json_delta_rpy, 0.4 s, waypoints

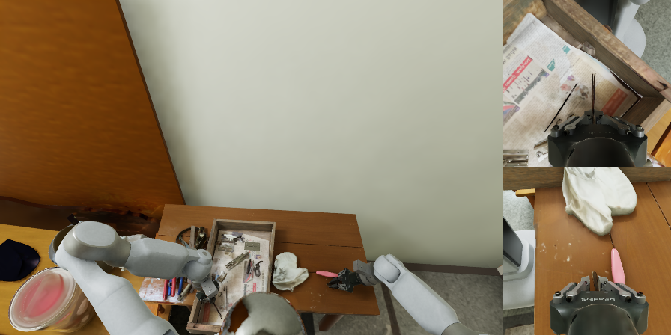R 358 -315 12, 7 52 -85, 99 -15 -1, 15. L 249 188 38, -13 -11 -98, -65 76 0, 4. Camera -49 13 1200, 68 4 -74, 6 -100 0

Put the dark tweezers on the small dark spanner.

{"right": {"position": {"x": 3.8, "y": 0.0, "z": 15.5}, "rotation": {"roll": 0.2, "pitch": -0.6, "yaw": 0.7}, "grip": 0.14}, "left": {"position": {"x": 5.6, "y": -23.9, "z": 48.1}, "rotation": {"roll": -3.3, "pitch": 0.7, "yaw": 3.8}, "grip": 0.00}}
